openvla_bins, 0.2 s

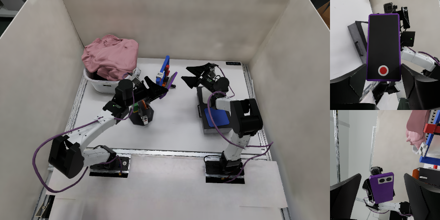R 112 -192 914, -77 -63 6, -21 34 92, 86. L -15 -87 845, 78 -44 45, 39 -21 -90, 68. Camera 988, 2 -48 -87

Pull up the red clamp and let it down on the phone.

127 121 119 138 134 123 254 140 131 135 137 104 141 150
